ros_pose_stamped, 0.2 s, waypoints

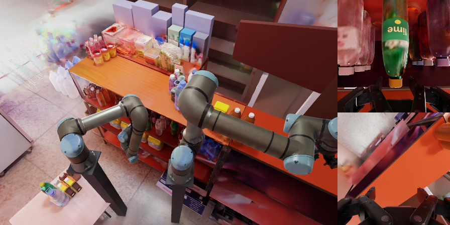R 3 -901 754, 23 -36 -91, 93 37 9, 88. L 538 29 221, 90 -39 -17, 40 92 1, 60. Camera -480 -291 1541, 63 8 -77, 12 -99 0
right_pose: {position: {x: 0.0027, y: -0.9008, z: 0.7542}, orientation: {x: 0.555, y: 0.803, z: -0.084, w: 0.199}}
right_gripper: {position: 0.0876}
left_pose: {position: {x: 0.5377, y: 0.0288, z: 0.2207}, orientation: {x: 0.157, y: 0.749, z: -0.129, w: 0.631}}
left_gripper: {position: 0.0604}

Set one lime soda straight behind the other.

right_pose: {position: {x: 0.0025, y: -0.9007, z: 0.7543}, orientation: {x: 0.556, y: 0.803, z: -0.083, w: 0.199}}
left_pose: {position: {x: 0.5435, y: 0.0255, z: 0.2217}, orientation: {x: 0.156, y: 0.748, z: -0.128, w: 0.632}}
left_gripper: {position: 0.0599}
